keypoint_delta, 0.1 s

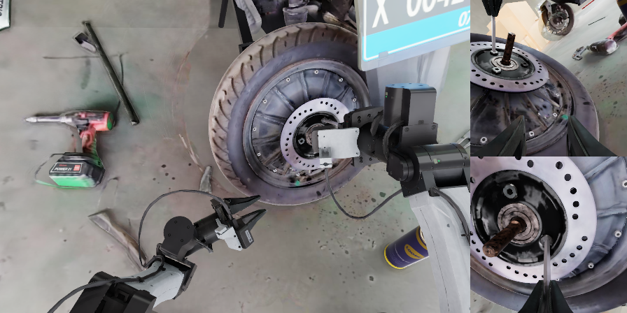R 219 562 377, -21 68 70, -16 -73 66, 5. L 50 698 263, 89 -6 45, 39 61 -69, 32. Camera 892, 0 87 48, 100 0 0

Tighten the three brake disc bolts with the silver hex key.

R502516493492482518496487509 L500500500502503497498498503
